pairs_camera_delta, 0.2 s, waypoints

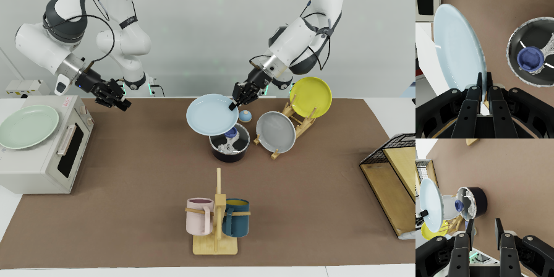R -290 -116 824, 72 53 44, -65 32 68, 30. L 92 -114 847, -62 68 39, 63 15 76, 8. Camera 889, 1 -58 -81

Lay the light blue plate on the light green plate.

R: position x=+89 y=+2 z=-7 rotation rx=+0.6 ry=-1.8 rz=-1.7 grip=-1 | L: position x=-15 y=+6 z=+3 rotation rx=-1.3 ry=-2.3 rz=+2.9 grip=-8
